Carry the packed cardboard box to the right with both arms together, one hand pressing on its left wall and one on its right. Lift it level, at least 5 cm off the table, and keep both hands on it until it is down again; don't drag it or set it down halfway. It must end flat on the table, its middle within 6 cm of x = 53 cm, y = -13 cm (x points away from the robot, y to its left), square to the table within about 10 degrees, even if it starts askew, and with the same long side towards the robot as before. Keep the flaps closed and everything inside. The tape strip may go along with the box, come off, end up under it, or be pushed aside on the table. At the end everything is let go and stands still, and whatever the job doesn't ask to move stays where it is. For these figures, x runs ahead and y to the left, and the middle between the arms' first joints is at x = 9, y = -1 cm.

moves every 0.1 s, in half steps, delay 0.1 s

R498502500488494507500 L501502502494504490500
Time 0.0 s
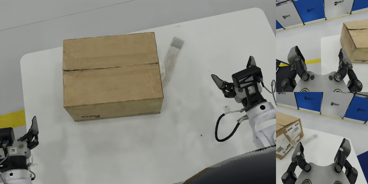C569 R568689344465510593592484536109e621672214 L416688304483511598598515516108e446667167

R496504499478488515500 L501504504487510478500
R497498503475488516500 L497498512486510476500
R493500504471488517500 L496496517486510476500
R487500503470488519500 L499498527484508473500
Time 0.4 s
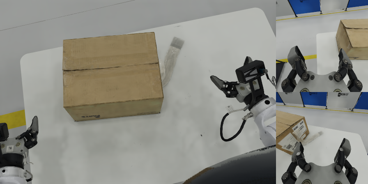C569 R566692343454524586589505546109e622672216 L417690306494524597600498507108e443667169

R484502504470490519500 L496502532484506473500
R481508503468492519500 L501504537485506471500
R478512505467494516500 L498508541482506473500
R474514504467496516500 L498510547482504473500
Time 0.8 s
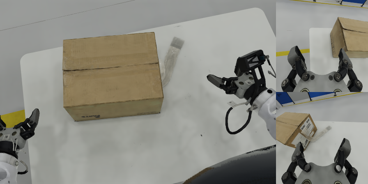C569 R561694343444537575583528548109e621673222 L417693312504537593597477505108e439667178

R472516505466496518500 L502512550483502471500
R468522502466498518500 L503516552483500471500
R468524504465500518500 L503520554483500471500
R465530501465502518500 L504522557483498471500
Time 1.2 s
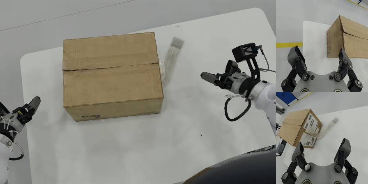C569 R555698343438547563577551539109e618674229 L418697322515548587590457508108e437667193

R466530504465504518500 L505524555480496472500
R465534501465504518500 L507528553481494470500
R466534504465506516500 L505528553483492471500
R468536502465508516500 L504530549482490473500
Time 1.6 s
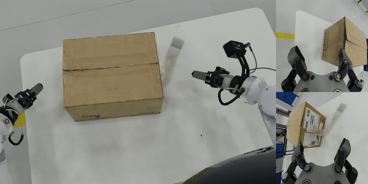C569 R549705344434554552571567520109e612676235 L419704332522556580579441519108e437665208

R473530501469508515500 L506526543484492475500
R482522499479506509500 L505518530490494483500
R485518500482506508500 L502514523491492485500
R485518500482506508500 L503516519490492483500
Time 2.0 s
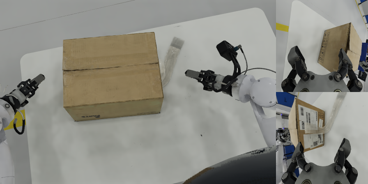C569 R545710344432558545566575503109e607676238 L419709338525560576568433530108e437661220

R487516501483506508500 L504514517491494485500
R490514499486506507500 L502510515495494488500
R494510500491504504500 L501506511496496493500
R496508501490504506500 L502506509494494490500
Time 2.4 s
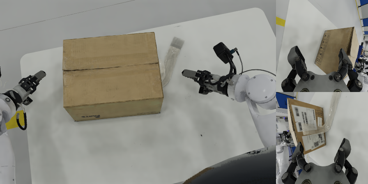C569 R543713344431559542563577494109e604677240 L420712341528562574561430536108e438658226

R496510501486508507500 L501508511493492488500
R496512501484510506500 L503510511493492486500
R493508502486506507500 L502506509495494488500
R498504501493504504500 L500502506497496495500
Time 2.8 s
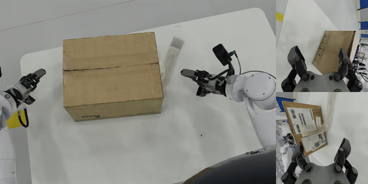C569 R542716344431561539559579482109e602677241 L420714342529563572553427542108e438656229

hold
hold
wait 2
R484516492493506504500 L516516502498496493500
R467532485486510507500 L532534502495492488500
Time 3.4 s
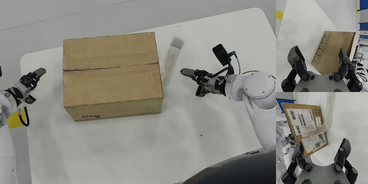C569 R541716344431560540557579479109e600677240 L420715343529563572551426544108e440655231

R453538476481512510500 L548542500493490486500
R449534475479514509500 L548540500493490486500
R465522483486508507500 L532528498494494490500
R468512488490506506500 L527516499496494493500
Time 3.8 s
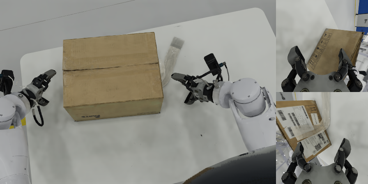C569 R532722340431561538550579465109e593679238 L429722344530564571542424550108e444657231

R468508490490508506500 L529510499496494491500
R464506487490506506500 L535510499496496491500
R478504490493504502500 L521508497497496495500
R481502493 L519504499
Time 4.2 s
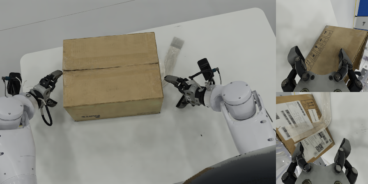C569 R527724338431561538546578457109e589679237 L434723344530564571536424553108e446659231

R481500495 L517504498
R481500495 L519504499
R486498497 L515504498
R486498497 L517504498
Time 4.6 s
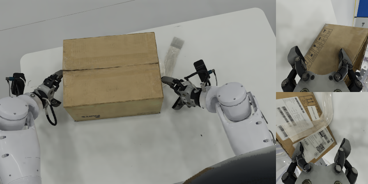C569 R524724338431561538545578457109e587679236 L436723344529564571536424554108e448660230

R486496497 L521506497
R483494494 L526506496
R483494494 L526506496
R483496494 L526506496
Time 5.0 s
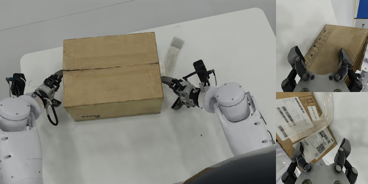C569 R524724338432562539546577456109e587679236 L436723344527564572536424554108e449661229

R483496494 L526506496
R483496494 L526506496499506496500
R483496494 L526506496499506496500
R483496494 L526506496
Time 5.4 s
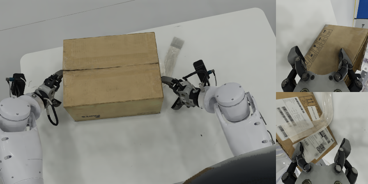C569 R524724338432562539546577456109e587679236 L436723344527564572536424554108e449661229

R483496494 L526506496
R483496494 L526506496
R483496494 L526506496
R478492488 L533504498
R467486485 L546504497
R458482487 L552500499
R453478488501494504500 L557496502501506496500
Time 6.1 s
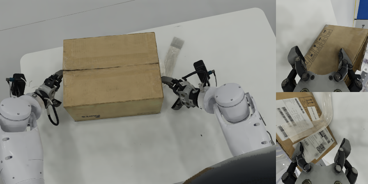C569 R524724338434564540546576455109e586679235 L436723344525565572536425555108e449662228

R455466489500492506500 L557484502501508494500
R456452487500492506500 L559472503500510492500
R453426488502490507500 L559448505502512492500
R453406490506490510500 L556430506504512493500
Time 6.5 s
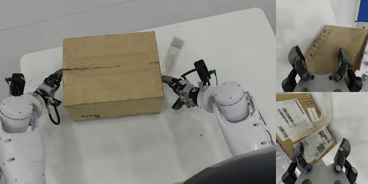C569 R525720338436566540547574452108e586679235 L436718344523566572535426557106e450663227

R453398490506490510500 L555422504504514493500
R452396488506488510500 L553422503502514492500
R454414486506488510500 L551440503502512492500
R456434487504488507500 L553458503502514492500
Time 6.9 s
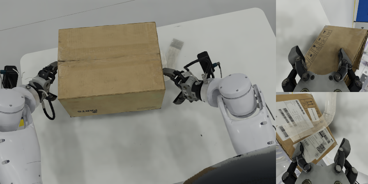C569 R524706338435564541546576453108e587679236 L435705344523565572535425557106e449664225

R458460485502488507500 L555478502501514494500
R456468485504490507500e481498501 L555486504501514494500
R458474485504490507500e482500499 L557490504502514492500
R456472485501490511500 L555492504502514492500
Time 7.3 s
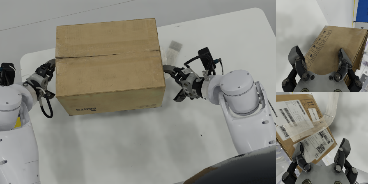C569 R524704338436565541547575454108e587679237 L435703344523565572535425557106e449663225

R459474483501490511500 L557494502502514492500
R458476485502490509500 L557492502502514492500
R460476486502490509500 L557492502502514492500
R460476486502490509500 L557492502502514492500
R458476485502490509500 L557492502502514492500
R458476485502490509500 L557492502502514492500
R460476486502490509500 L557492502502514492500
R460474486502490509500 L557492502502514492500
R470476482502488509500 L567492496502514492500
R481476479502488509500 L575492490501514490500
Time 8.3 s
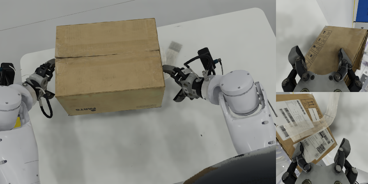C569 R524704338435565540547575454108e587679236 L435703344522565572535425557106e449664224

R503476472502488509500 L599494476499516487500
R521478468502486509500 L616494466498518485500
R511480472502488507500 L609494470500518485500
R509482471502488507500e508502484 L609492470500518485500
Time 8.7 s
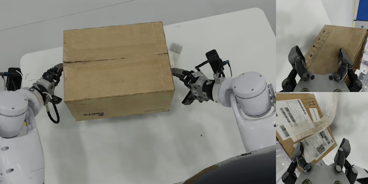C569 R532704335434565538548575455108e592679234 L444703338526566570533425558106e452667220

R517480467502486509500e513502481 L619490464498518485500
R520482470502488509500 L620490467498518485500
R519480468502488509500 L621490463498518485500
R521480466502486509500 L624488459500518484500
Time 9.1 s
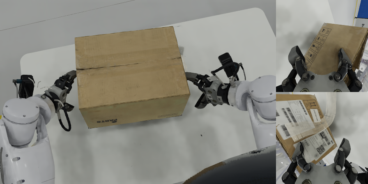C569 R542703331432564536549576457108e598679231 L454703332530567568531426559106e456671215

R518482470502486507500 L619488462500520484500
R519482468502486507500 L620490460498520483500
R522482464500486508500 L622486457498518483500
R521484468500488508500e548490490 L621486461498518483500
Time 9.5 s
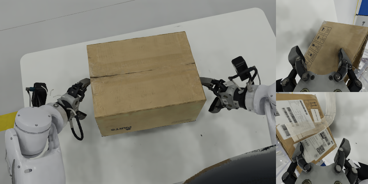C569 R553704327431564533551576459108e605678228 L465703325534567566529426560106e461673209

R520484470502486509500e554486489 L620486458500520484500e550510476
R527486466502484507500 L623482455501520482500e554510475
R521486466500486506500 L618480460501518480500
R521490466498488508500 L614482459499518481500
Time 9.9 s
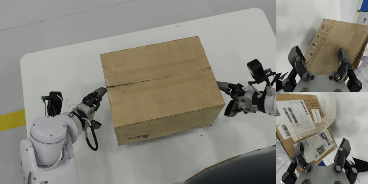C569 R564703323430564531552576461108e615675225 L476703318539566564527425561106e468675203

R527492466500486508500e553478487 L621486455499518481500
R517494473500488506500e554476491 L609486462500518484500
R504510476499490504500 L592498472502516484500
R491518477500490506500 L582508480502516486500e538500487
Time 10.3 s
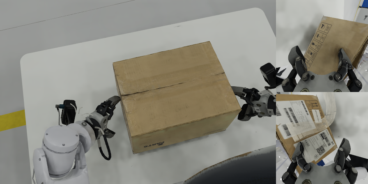C569 R572705320429564529553576463108e622672223 L485704312543566562526425561106e472676198

R484534481500490508500 L572528483502516486500e537500493
R474540487500492508500e509496504 L563536489502514486500
R466526487498492508500e511494505 L553522493501512488500
R467522483498490508500 L553512495503510488500
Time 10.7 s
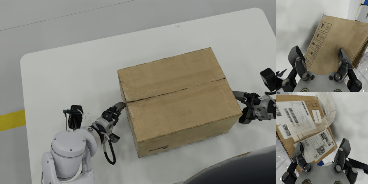C569 R575714320429564529553576463108e624672222 L488714311545566560526426562106e476676197

R467520485500492508500 L554508499505510489500
R464512489500492508500 L552506497503512488500
R462508488500492506500 L552502497503512488500
R463506491500492506500 L552500499503510488500
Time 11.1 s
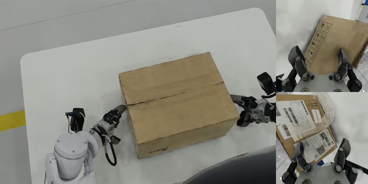C569 R575719320429564529553576463108e624671223 L488719311545566560526426562106e477676197

R462504488500492508500e500500506 L552494499505510489500
R464502489500492508500e503498505 L554490499505512489500e496500499
R465502485500490506500 L554492499503512488500e494500500
R466498487500492506500 L552492497502512490500
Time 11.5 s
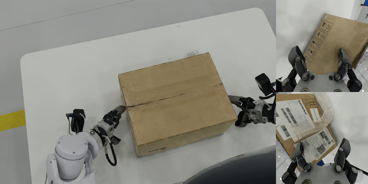C569 R574722320428564528553576463108e624671223 L488722311545566560526426562106e476676197

R468498490500492506500 L554490497505512489500
R469500490500492506500 L552492499505512489500
R468498490500492506500 L550492496502510490500
R466494489500492508500 L550488496502510490500
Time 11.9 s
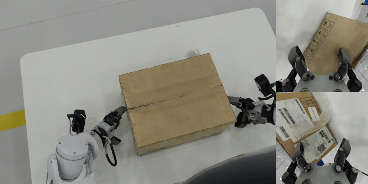C569 R575723320428564528553576463108e624671224 L488723311546565561526425561107e476676197

R466494487500492508500 L550486496502510490500
R467494485500492506500 L550486496502510490500
R465494485500492506500 L552486497502510490500
R465494485500492506500 L552486497502510490500
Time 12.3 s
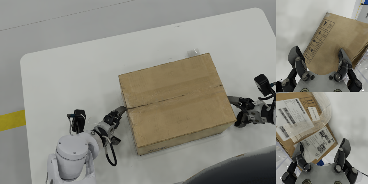C569 R575723320428563529552577463108e624671224 L488723311545565561526425561107e475676197

R465494485499492506500 L552486497502510490500e498500500
R465494485499492506500 L553486495502510490500e498500500
R465492485500492506500 L551488492502512490500
R465492485500492506500 L551486492502512490500
R465492485500492506500 L551486492502512490500
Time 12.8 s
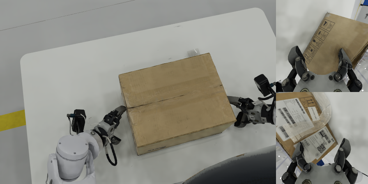C569 R575723320428563528552577463108e624671224 L488723311545565561525425561107e474676197

R467492485500492506500 L551488492501512490500
R467492485500492506500 L553488493501512490500
R479496493499492506500 L533492498502512490500
R494500500499492506500 L514496502502512490500
R521500507501494504500 L489498495500510492500
R548500514 L463498491501506496500
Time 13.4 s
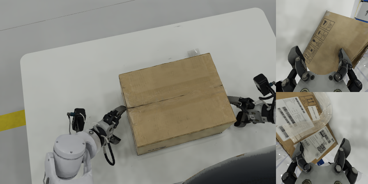C569 R575723320425561526551578465108e625671226 L489723311552562559525423559107e472676198

R540502514 L464502495
R543484511 L458488487
R552468507 L452470477
R556472508e541472510 L447474480
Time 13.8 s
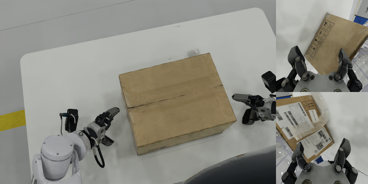C569 R585720323425560526551579465108e629668228 L480719309552562559525423558108e467676196

R548458498e547466495 L461458474
R548440483 L468436465
R537438483 L475436469
R525452484 L486450474
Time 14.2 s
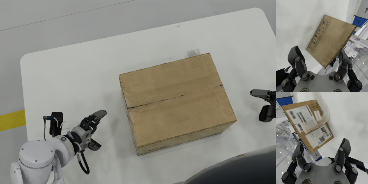C569 R594709321425561526551578465108e636663226 L473709304552562559525423559108e463676193

R511476488e523478491 L496476484
R505494497e516484500 L498494493e487498493
R501504496 L499502496e489498495
R499504498 L501504496
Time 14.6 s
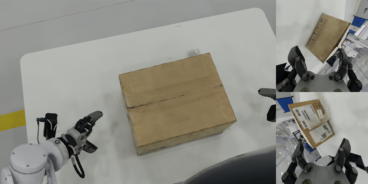C569 R595706320425561526551578465108e639660225 L472705302552562559525423558108e461675190

L503502497
L503502497
hold
hold
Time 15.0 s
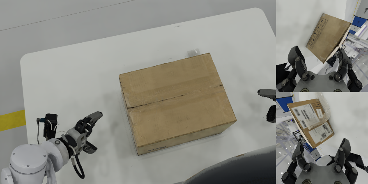C569 R595706320425561526552578465108e639660225 L472706302552562559525423558108e460675190

hold
hold
hold
hold
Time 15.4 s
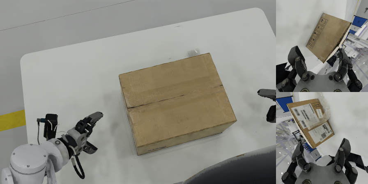C569 R595706320425561526552578465108e639660225 L472706301552562559525423558108e460675190

hold
hold
hold
hold
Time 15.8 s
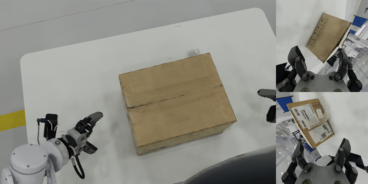C569 R595706320425561526552578465108e639660225 L472706301552562559525423558108e460675190

hold
hold
hold
hold
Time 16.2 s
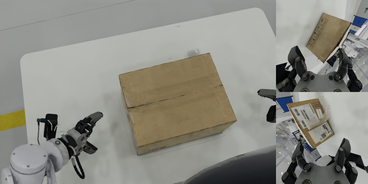C569 R595706320425561526552578465108e639660225 L472706301552562559525423558108e460675190

done
